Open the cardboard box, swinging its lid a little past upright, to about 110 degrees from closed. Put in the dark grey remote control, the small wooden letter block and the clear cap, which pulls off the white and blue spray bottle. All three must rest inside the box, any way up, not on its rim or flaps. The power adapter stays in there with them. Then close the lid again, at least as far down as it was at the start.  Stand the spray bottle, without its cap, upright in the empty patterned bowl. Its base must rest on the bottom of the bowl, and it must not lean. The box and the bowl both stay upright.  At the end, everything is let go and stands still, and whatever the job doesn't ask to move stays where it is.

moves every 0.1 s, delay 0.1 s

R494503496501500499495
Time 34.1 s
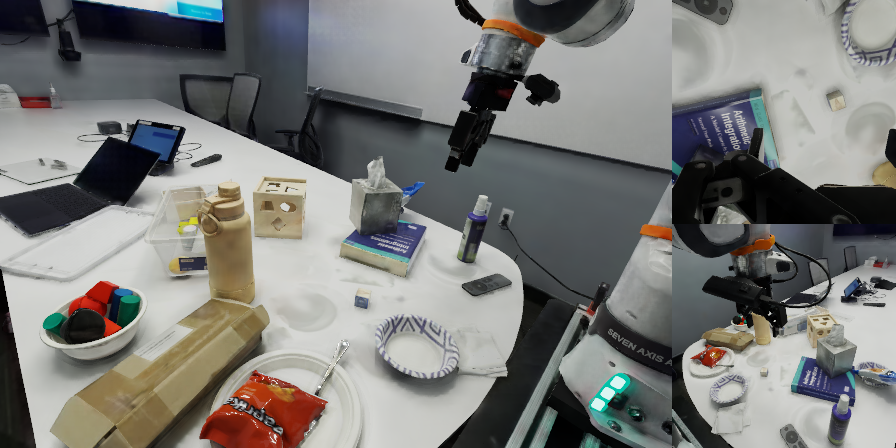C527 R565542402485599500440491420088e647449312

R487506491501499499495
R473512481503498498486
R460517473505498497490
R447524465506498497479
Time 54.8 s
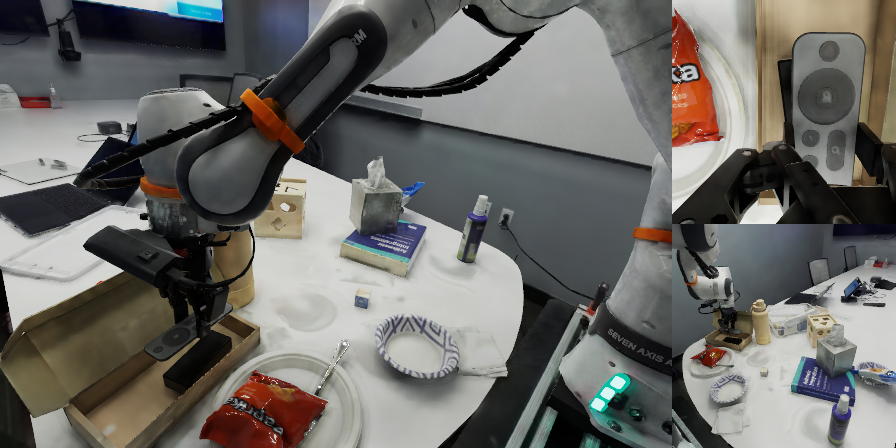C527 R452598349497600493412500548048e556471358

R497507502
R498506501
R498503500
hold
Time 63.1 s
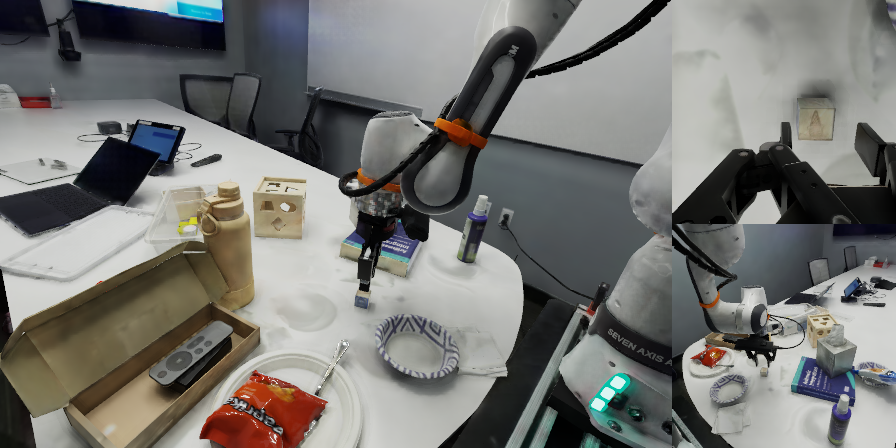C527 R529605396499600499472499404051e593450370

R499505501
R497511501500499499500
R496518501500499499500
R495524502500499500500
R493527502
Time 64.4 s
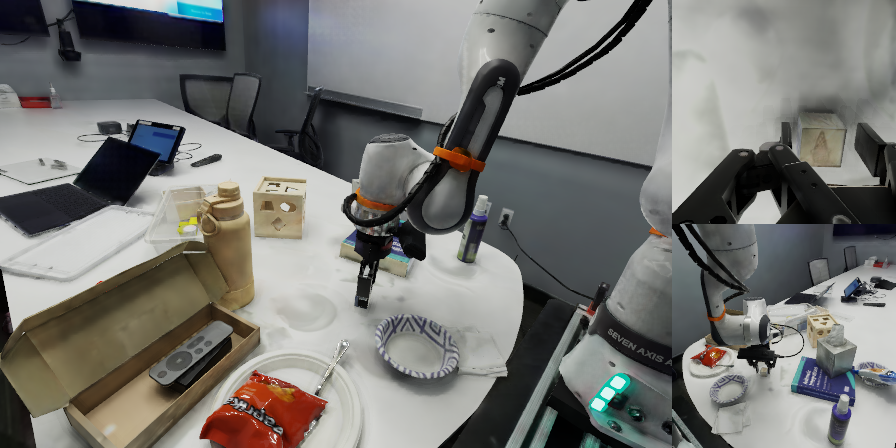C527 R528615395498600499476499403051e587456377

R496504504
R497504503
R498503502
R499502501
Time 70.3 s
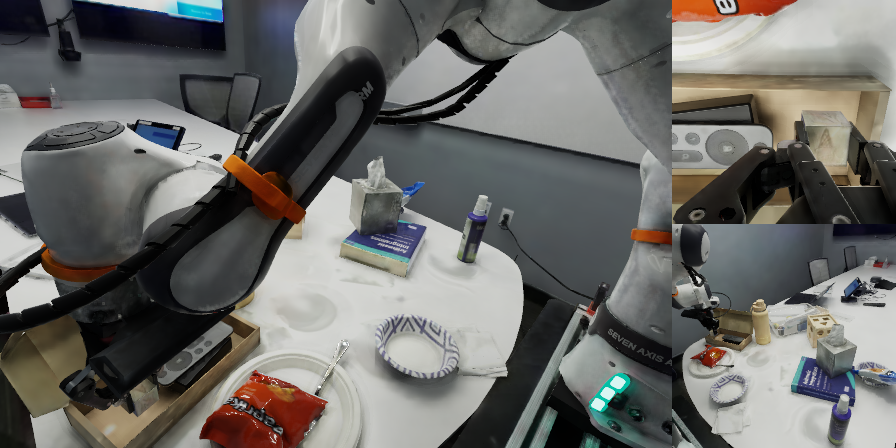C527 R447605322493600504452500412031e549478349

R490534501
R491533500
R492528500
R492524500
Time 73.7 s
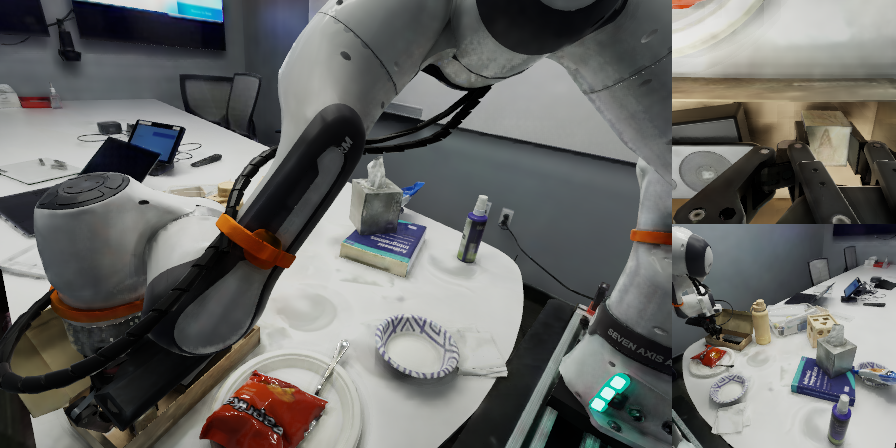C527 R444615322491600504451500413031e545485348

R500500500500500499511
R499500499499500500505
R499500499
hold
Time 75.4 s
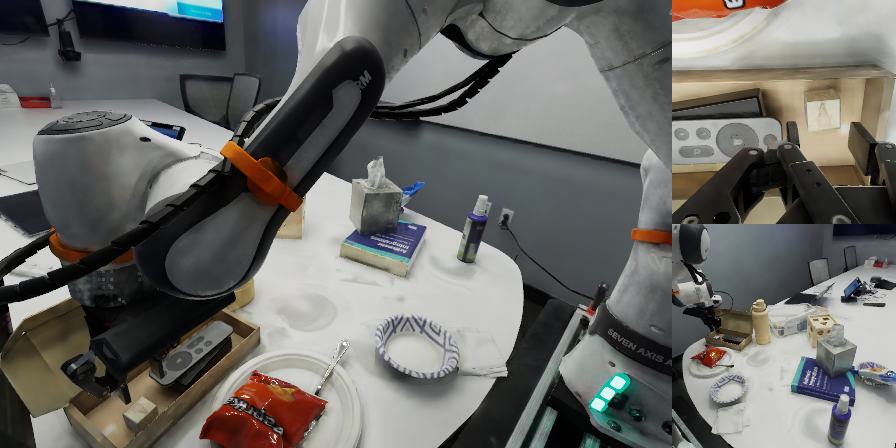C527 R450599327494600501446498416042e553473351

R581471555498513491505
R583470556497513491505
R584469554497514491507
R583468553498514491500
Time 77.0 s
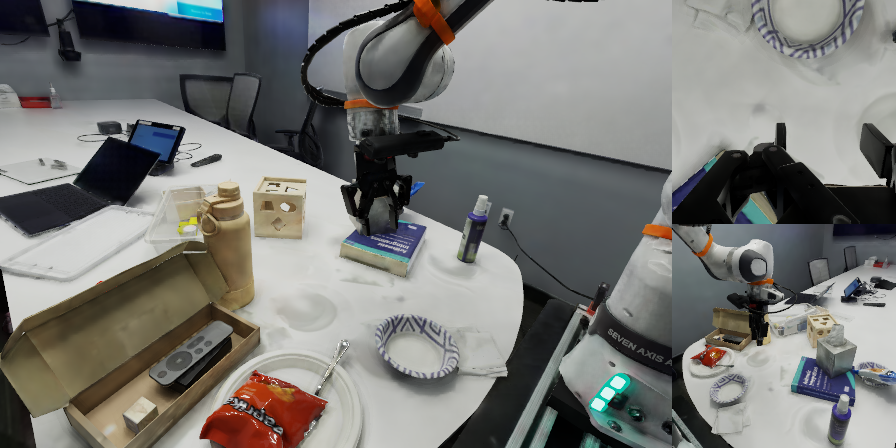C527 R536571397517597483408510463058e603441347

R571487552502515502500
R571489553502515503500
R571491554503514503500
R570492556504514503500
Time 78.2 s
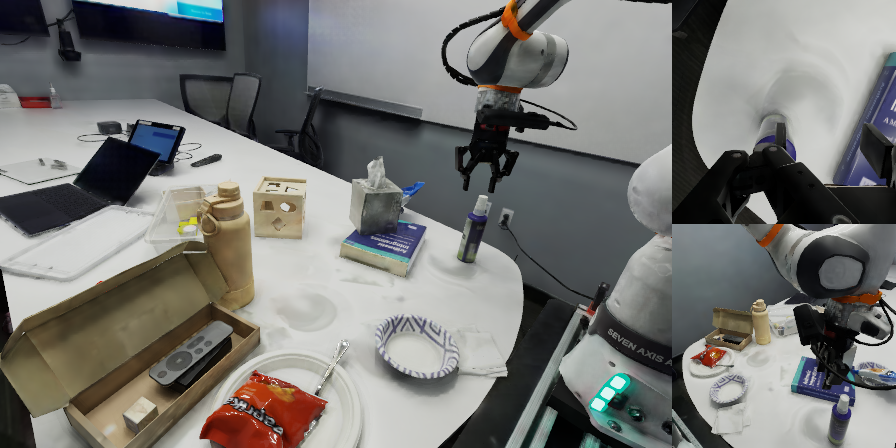C527 R597564442498599485400499509058e616440350

R528504540502505499500
R520504534502504499500
R512504526
R506503520
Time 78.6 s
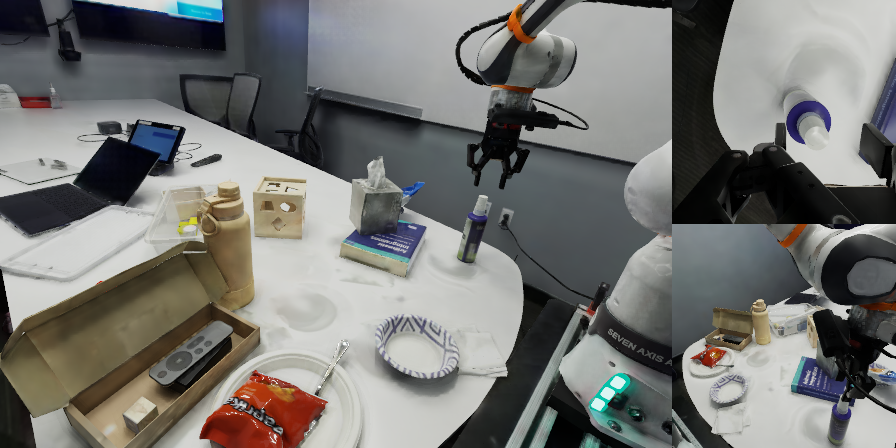C527 R604564449497599485401499515058e616441355

R503502516
R502502514
R502502514
R502502514
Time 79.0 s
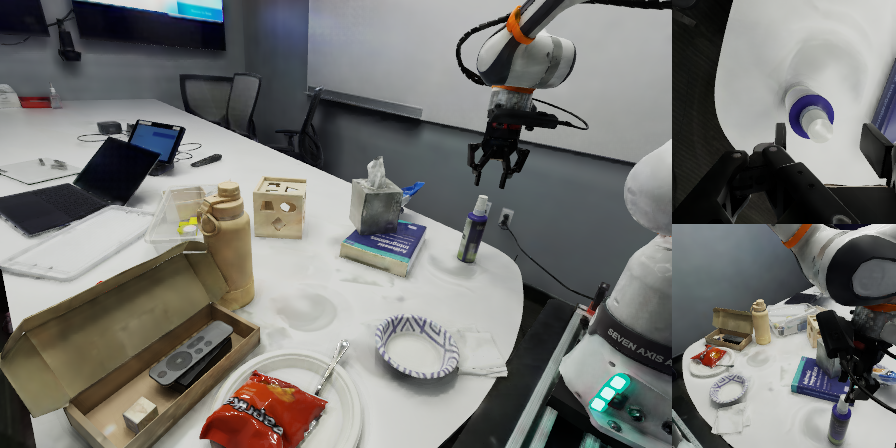C527 R604564450497599486401499515058e616441356

R502502512
R502503509
R502502506
R501501502
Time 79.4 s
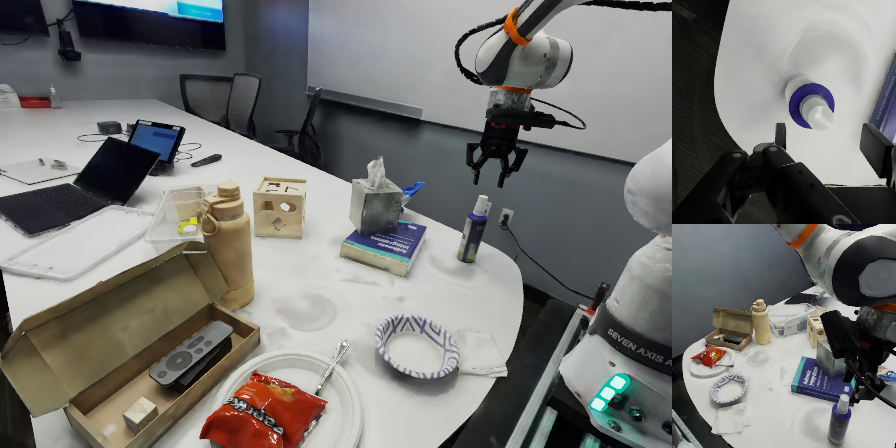C527 R605565453497599487401499515058e615442358

hold
hold
hold
hold
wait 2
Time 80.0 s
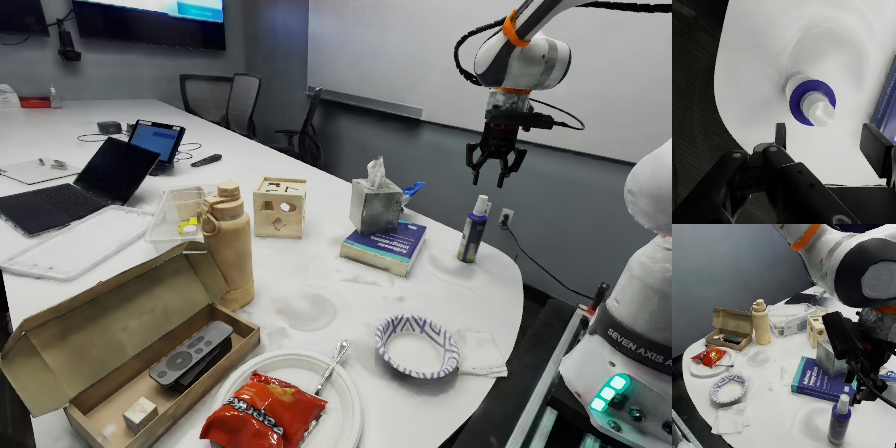C527 R605565454497599487401499515058e615442358

hold
hold
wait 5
R501500498
R501501498
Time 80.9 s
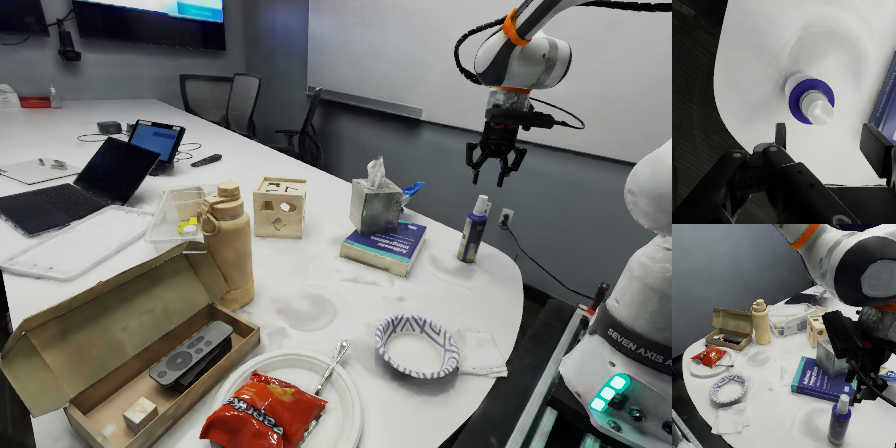C527 R605564454497599487401499515058e615442358

R501501498
hold
hold
hold
hold
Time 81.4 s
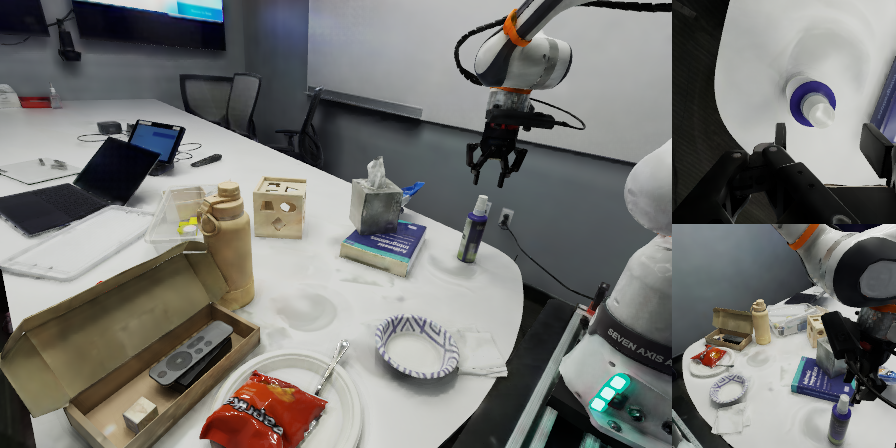C527 R605565453498599487401500515058e615442358

hold
R499507500
R498514499
R497522498
R497529498
R497532499
R497534501
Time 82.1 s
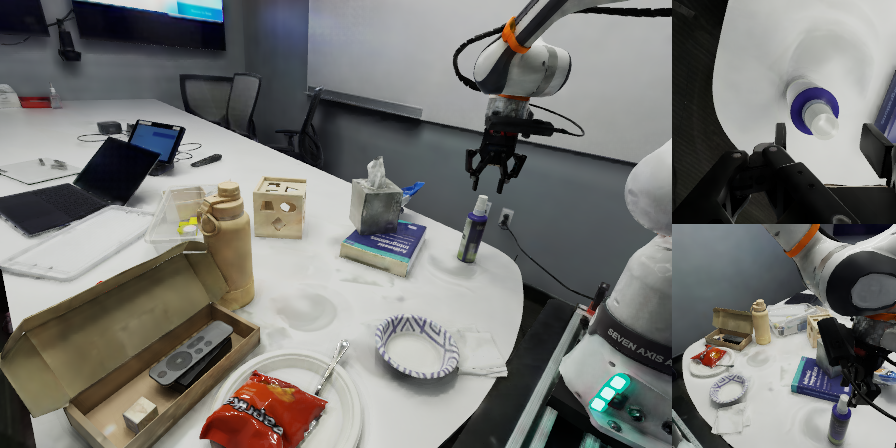C527 R605571451498599487401500514058e614442360

R497533502
R496532502
R496527502
R496523502
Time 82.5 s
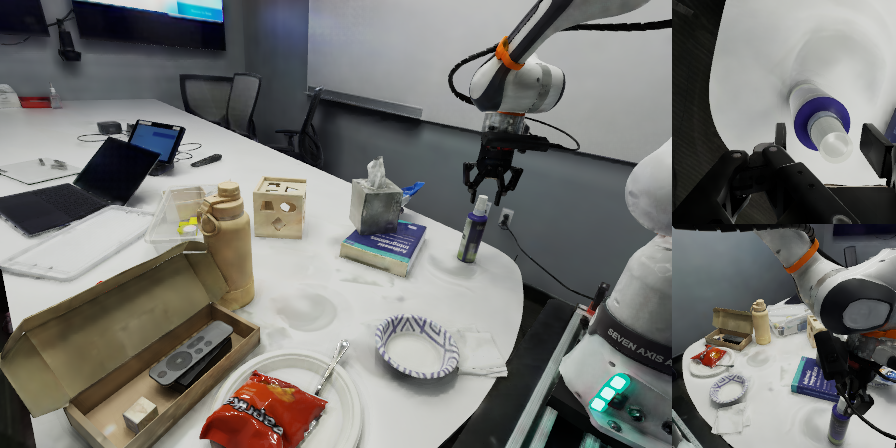C527 R605579450500599487401501514058e613443363

R495516503
R495511504
R495508505
R495507505
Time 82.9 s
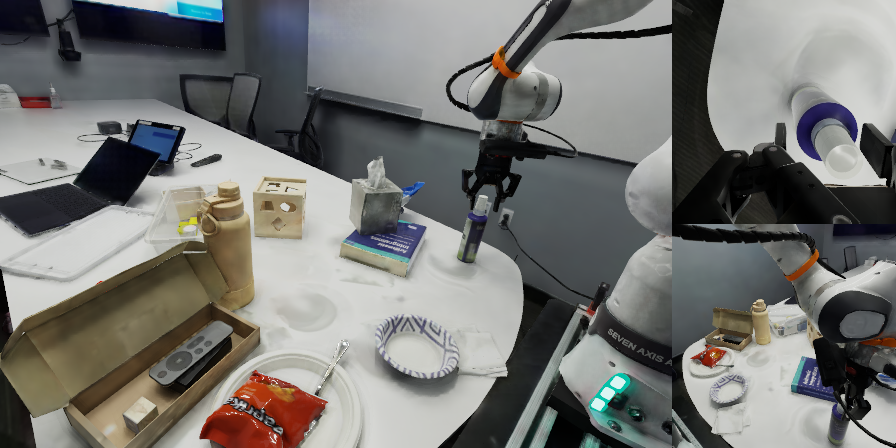C527 R605581450500599487401502514058e613444365

R495506504
R496506504
R497504504
R498502504
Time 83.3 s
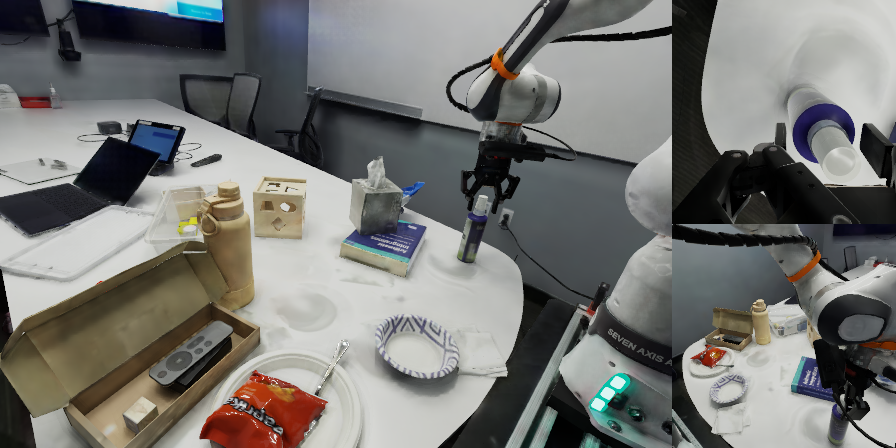C527 R604582450498599487401500515058e612444366

R499500504
R499499503
hold
hold
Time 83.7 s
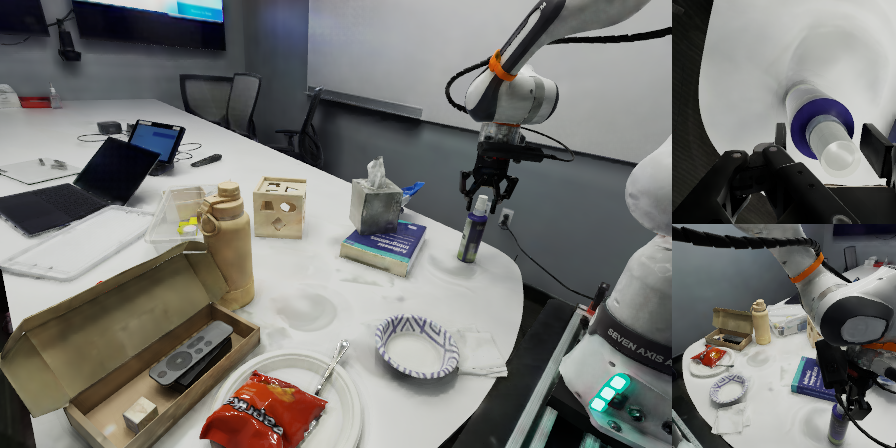C527 R604582452498599487401500515058e612444367

R499499498
R500499498
R500499498
R501499498
R501499498
R501499498
R501499498
R501500498
R501499498
R501499498
R501499498
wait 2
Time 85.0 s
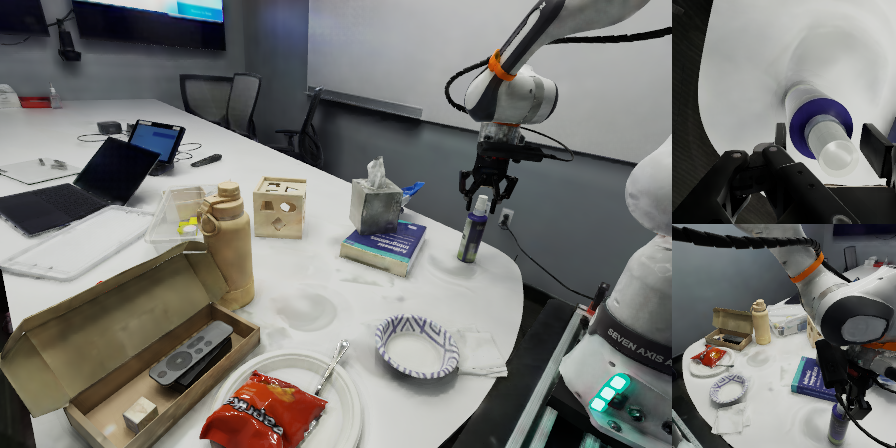C527 R604582451498599487401500515058e612445367

hold
hold
R499499500500500500460
R499499500500500500460
R499499500500500500460
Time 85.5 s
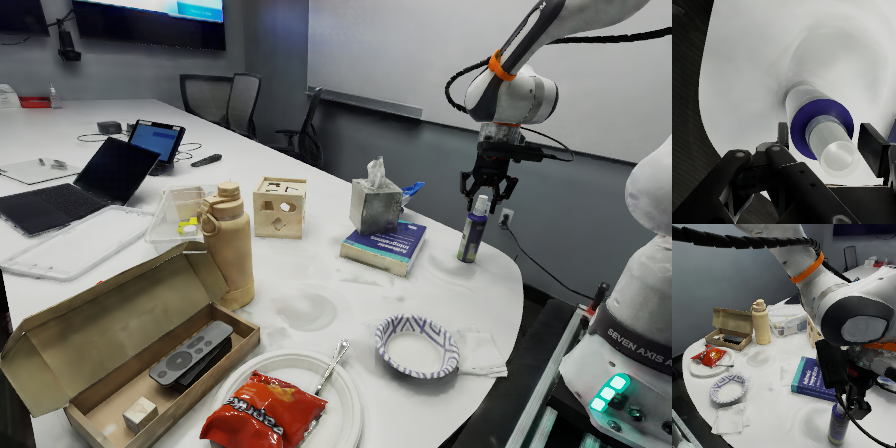C527 R604582451498599487401500515045e612445367

R500499500500500500460
R500499500500500500465
R500499500500500500472
R500499500500500500472
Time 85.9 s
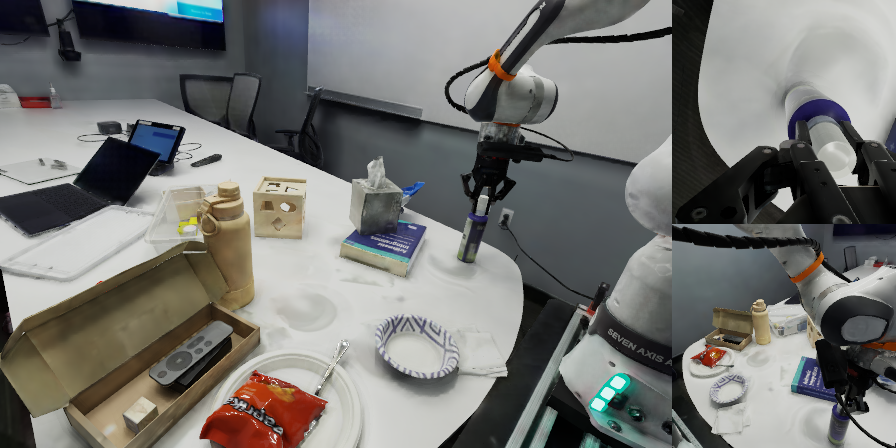C527 R604582451498599487401500515028e612444367

R500499500500500500472
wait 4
R500491500
R500482500
R498468499501499500490
R497456497
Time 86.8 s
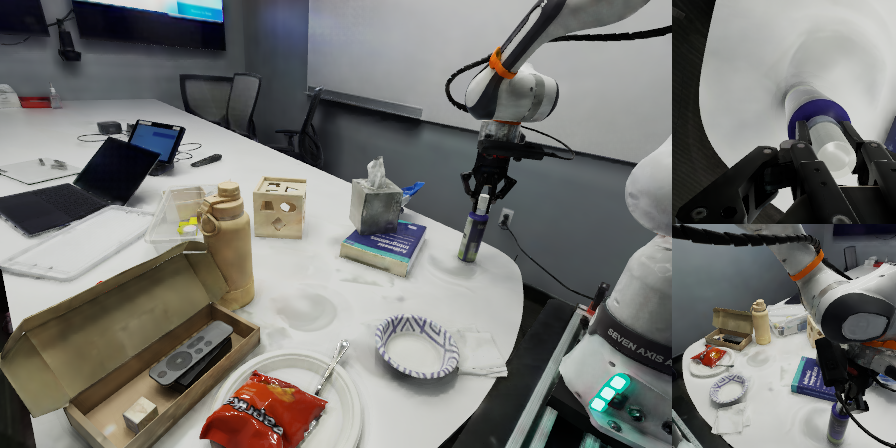C527 R604580451497599486401499515027e613444364

R491456485502494499490
R485461473502490499490
R474475454502484498490
R465488437501479498490
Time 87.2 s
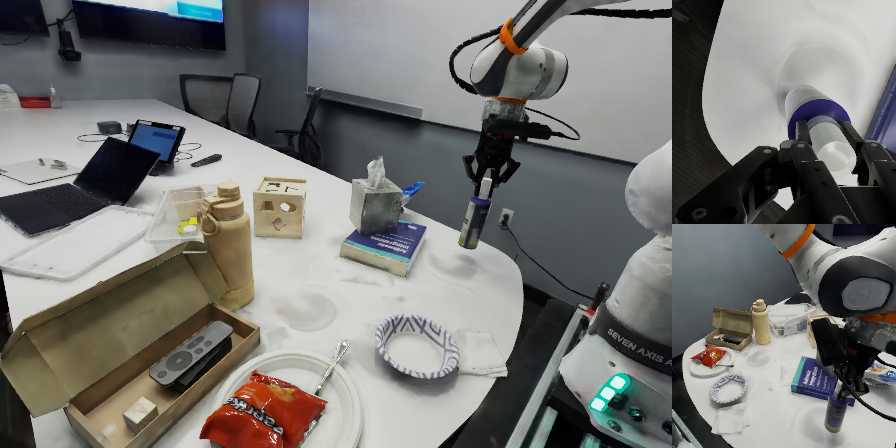C527 R599567446497599486400498508027e615441354

R459496425501475498490
R458499420502472499490
R459499419503471500490
R460497421503470500490
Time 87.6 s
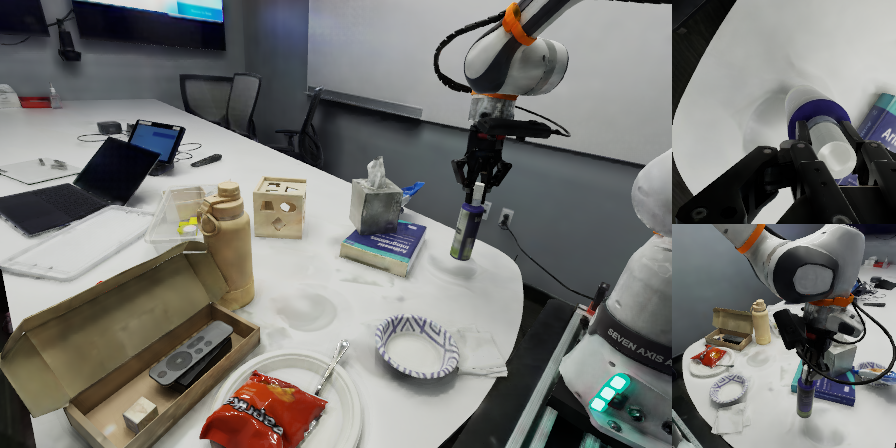C527 R585567423502599483402499482027e618439339

R460497422504470500490
R460496423504470501490
R459496423503471502490
R457496423502471503490
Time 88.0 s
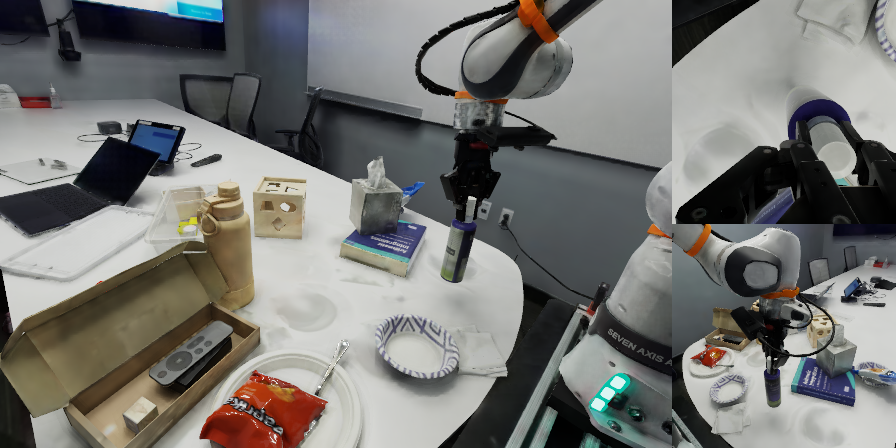C527 R573567400508599486411501454027e625440325

R456496425502472503490
R456497426502472503490
R459497433501475503490
R463497440501477503490
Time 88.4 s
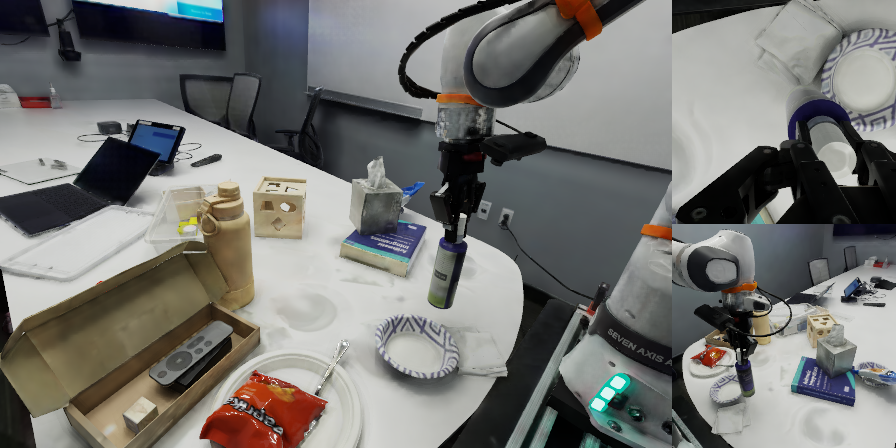C527 R560567377511599489428501431027e633443318

R469497451500482503490
R473498459500485502490
R479498470500489502490
R483498478500491502490
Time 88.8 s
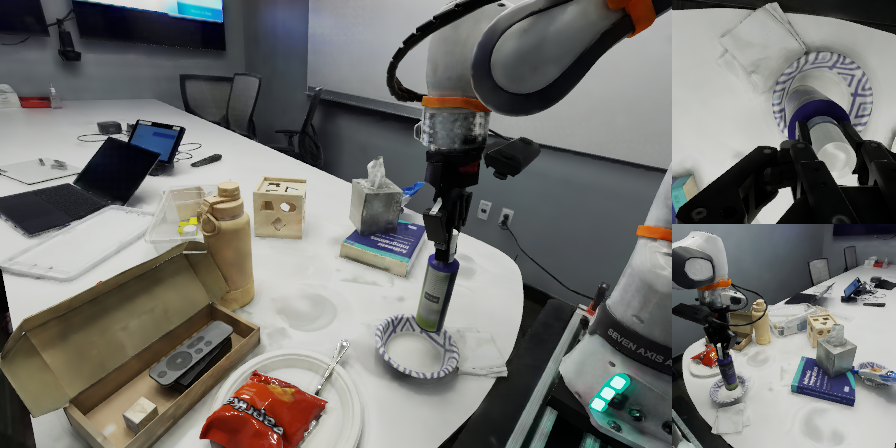C527 R553567362513599492441501419027e636444318

R487497487500495502490
R489497493499497502490
R490497496499498503490
R491497497
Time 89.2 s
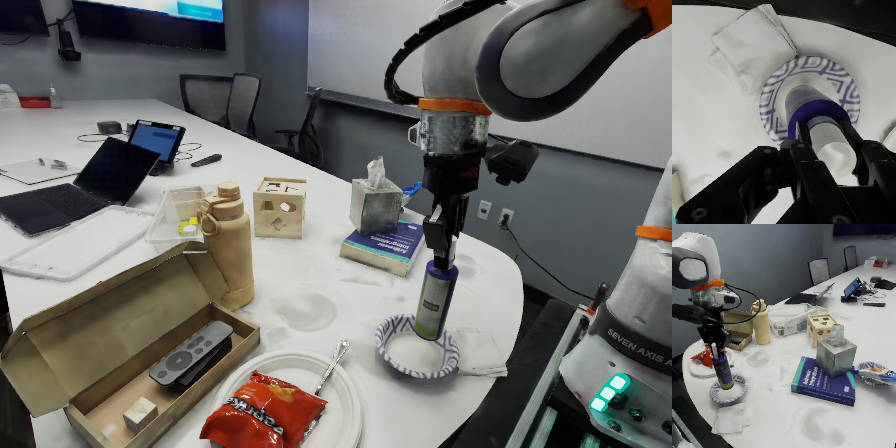C527 R553567361513599492443501418027e637444318

R491497497
R491497497
R491497498
R493498499
R496499500
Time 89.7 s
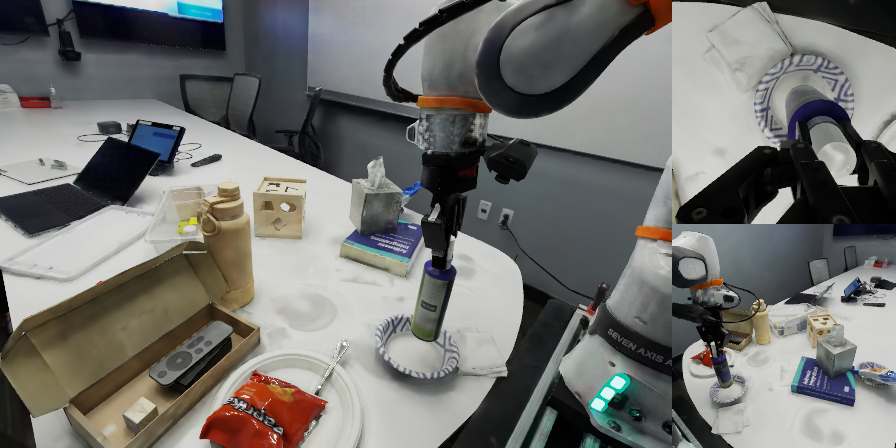C527 R551566359512599492444500417027e637444318

R498500501
R499501502
R499501501
hold
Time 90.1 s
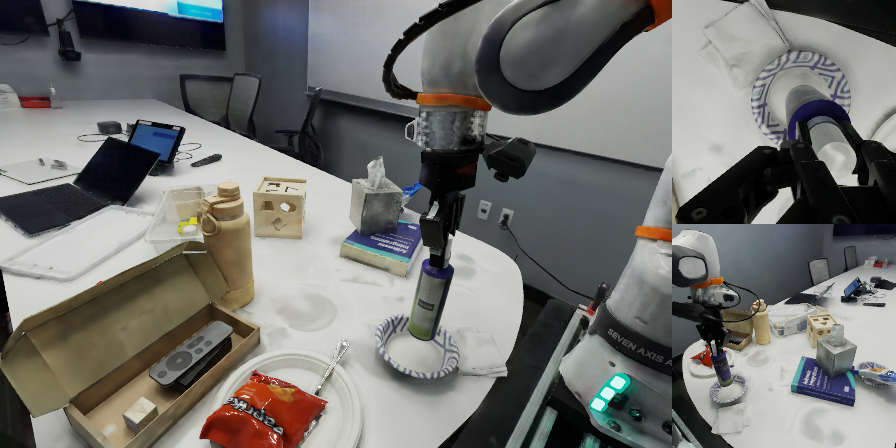C527 R550566360510599492444499417027e637444318

hold
hold
hold
hold
R501502500
R501502500
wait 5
R498507501
R496514502501501500490
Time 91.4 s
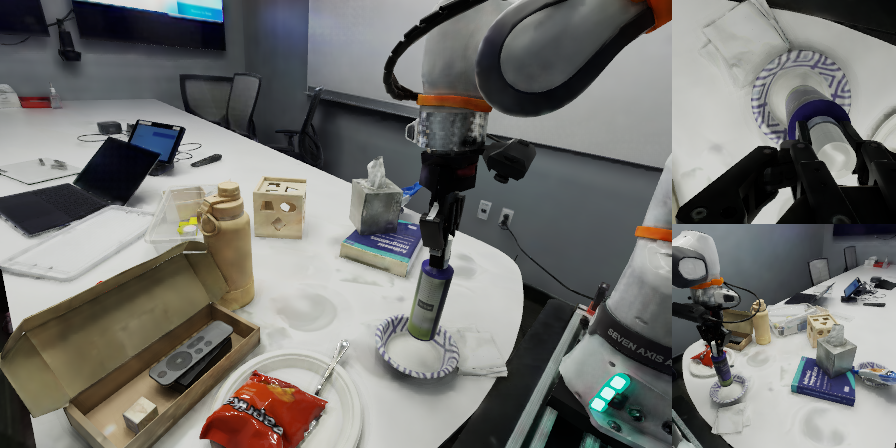C527 R550566360510599492445499417027e636443319

R495521502
R495525501500501500490
R496525500
R497524499
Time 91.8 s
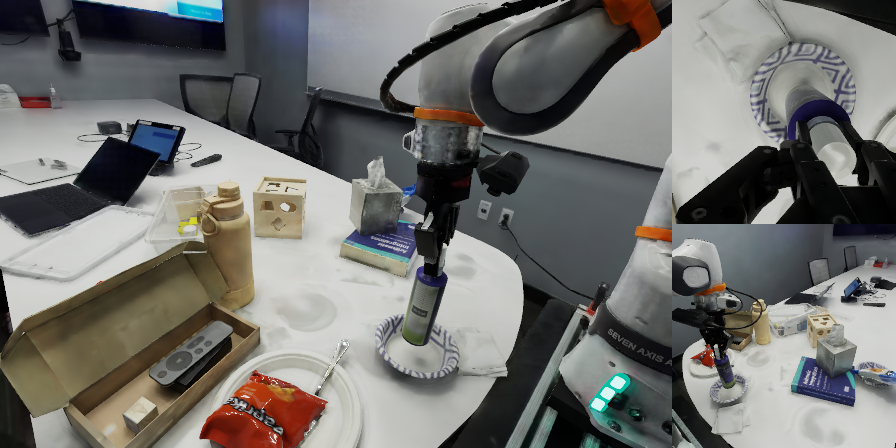C527 R549572361509599492444498417027e632442322

R498522498
R498520498
R501518497
R503516496500500498490
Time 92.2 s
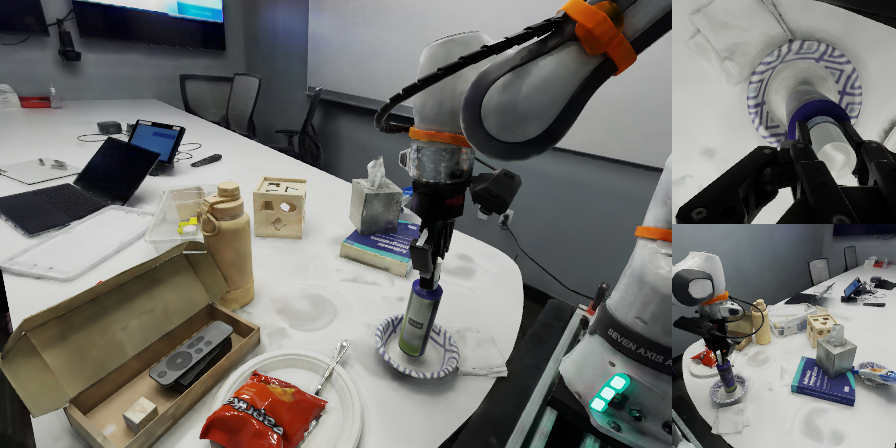C527 R549579361509599492444498417027e626440325

R503511497
R502506497
R500502499
hold
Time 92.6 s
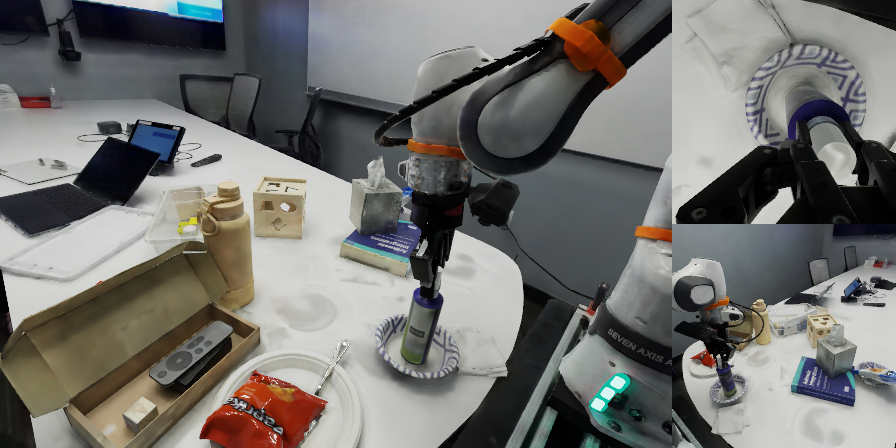C527 R550581360510599491444498417027e624440327

hold
R500500499501500499522
R500500500501501499522
R500499500501501499522
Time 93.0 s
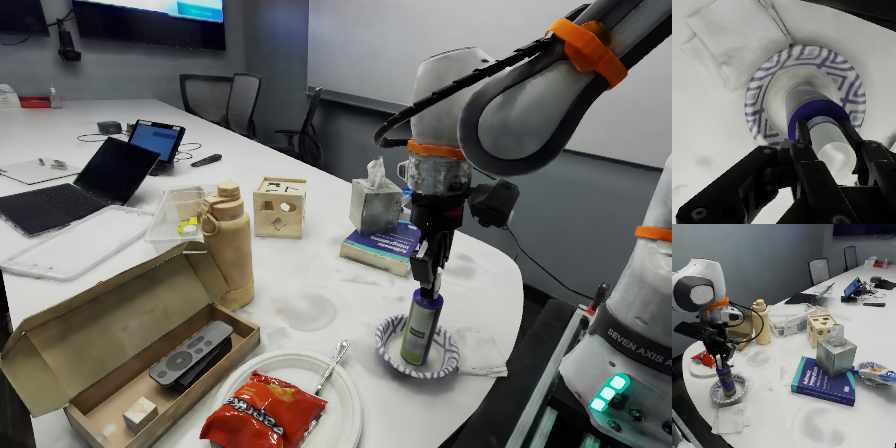C527 R550581360511599492445499417035e624440327

R500499501500501500515
R500499502500501500506
hold
hold
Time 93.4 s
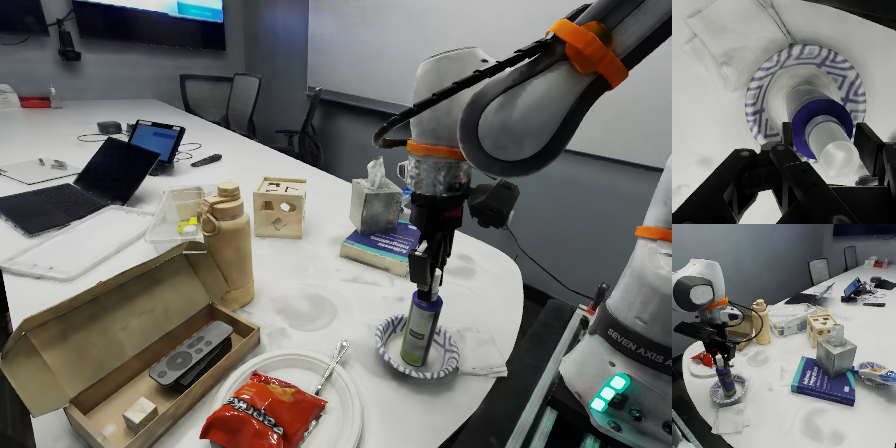C527 R550581360511599492444499417050e624440326

hold
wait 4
R501493499500500500495
R501487499500500500495
R501483499500500499493
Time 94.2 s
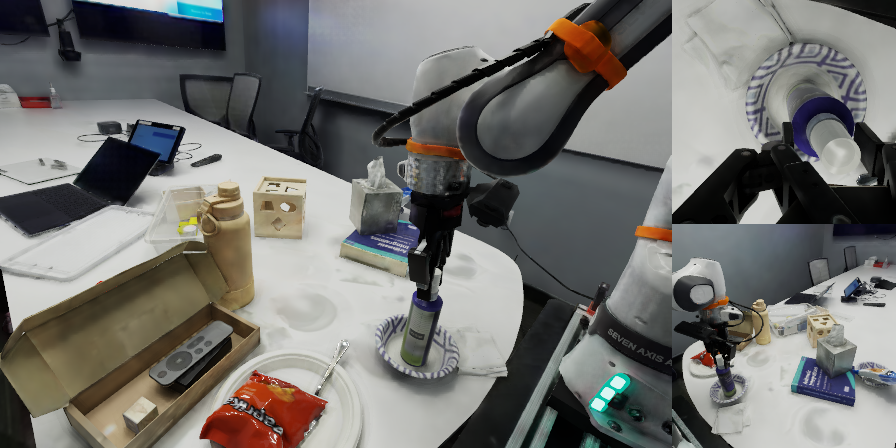C527 R549580360510599492444499417044e625440326

R502480499
R503484499
R504489499
R505494499
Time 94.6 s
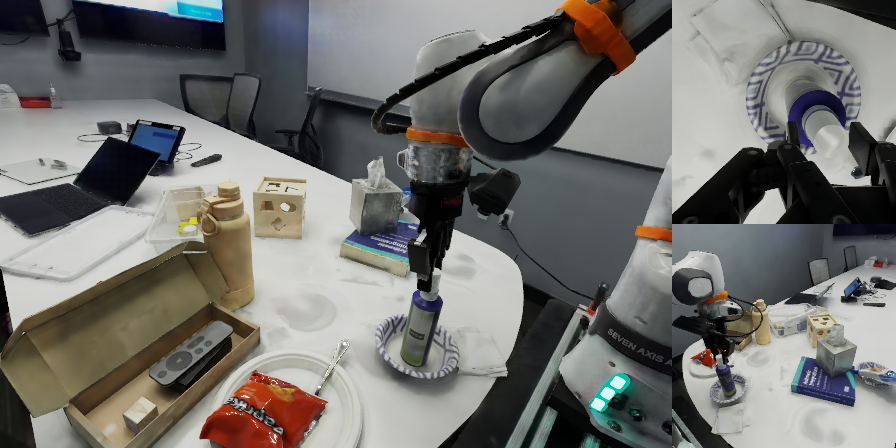C527 R548576360510599493444499417042e627441324

R505497499
R505498499499500499460
R504498499499500499460
R503498500500500500460
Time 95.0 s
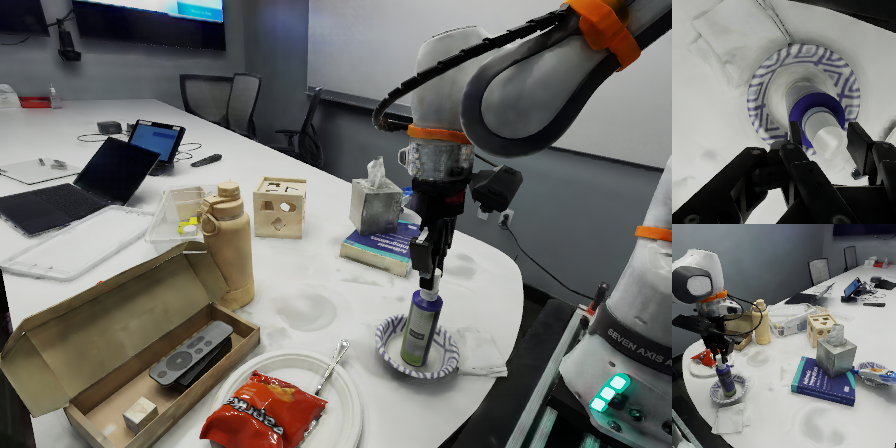C527 R549576360511599492444500417027e628441323

R502499500500500500471
R501500501500500500474
R501500501500500500474
R501500501500500500474
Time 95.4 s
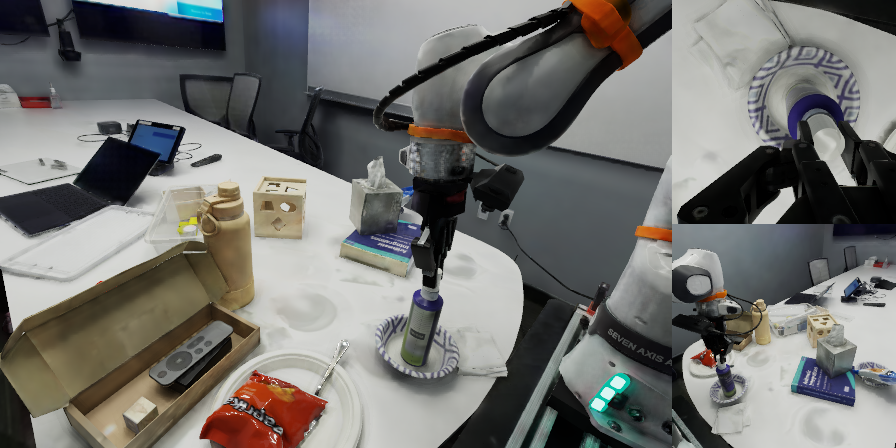C527 R550576360511599492444500417025e629441323

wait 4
R500499500
hold
R500498500
R500498500
R500497500
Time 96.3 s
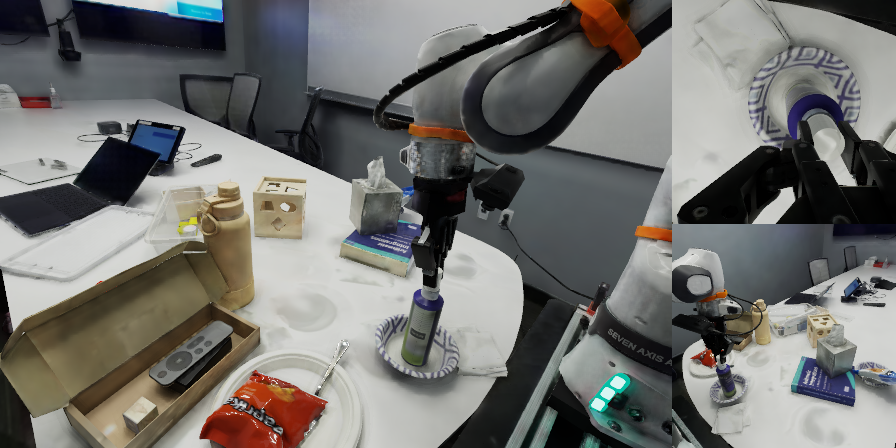C527 R550575360511599492443499418025e629441323

R500497500
R500496500
R499496500
R499496500
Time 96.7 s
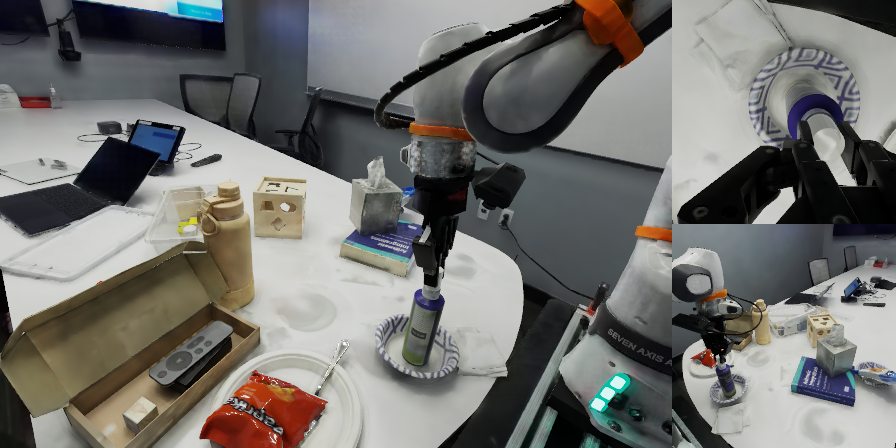C527 R550575360511599492443500418025e629441323

R499496501
R499496501
R499496501
R499497500
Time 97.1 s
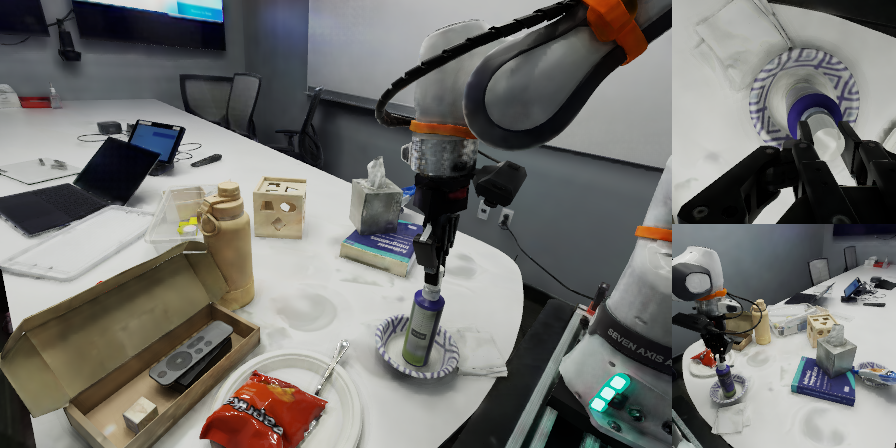C527 R550574360511599492443499418025e630441322

R499497500
R499498501
hold
hold
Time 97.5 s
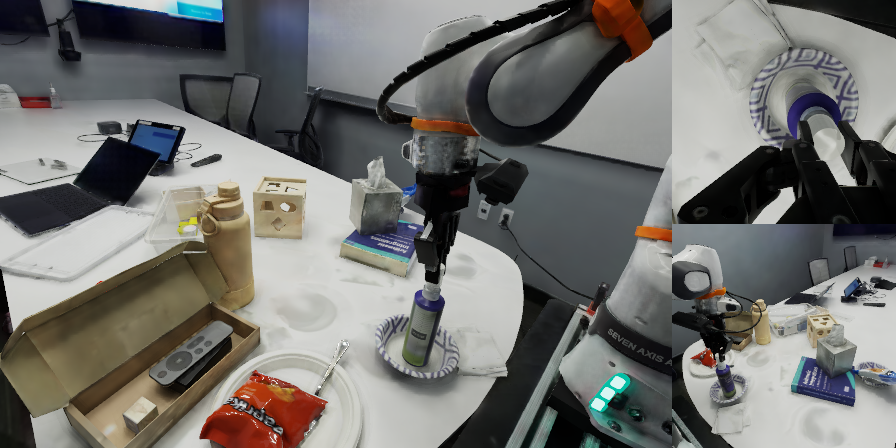C527 R550573360511599492443500418025e631442322

hold
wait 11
R499496500
R499491500
R499486500
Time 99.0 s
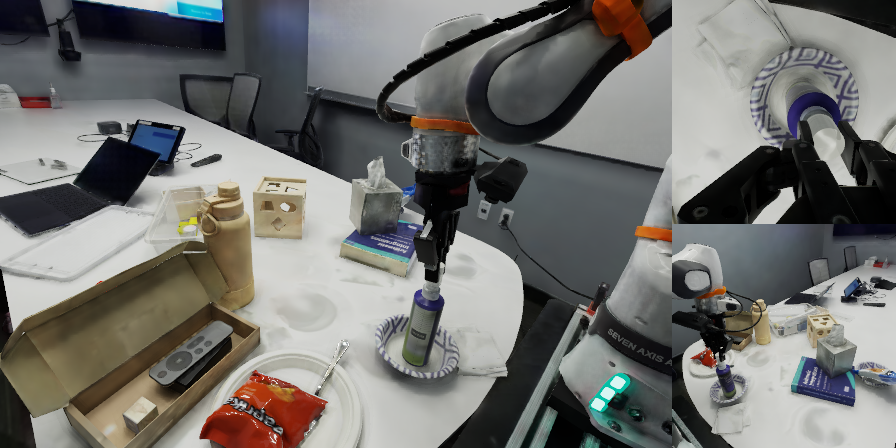C527 R550572360512599492444500417025e632442322

R500483500
R501480500
R501477499
R498472498
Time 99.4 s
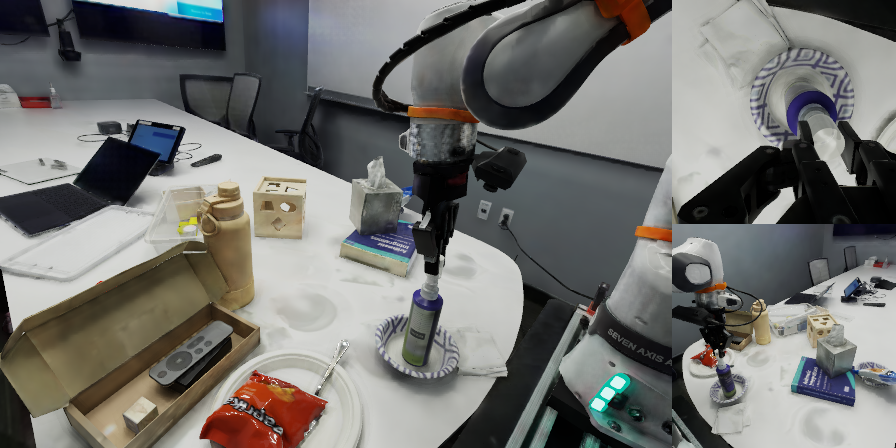C527 R549568360512599491444499417025e633442321

R495468497
R482478494502499503490
R471489490502499503490
R454506484503500503490
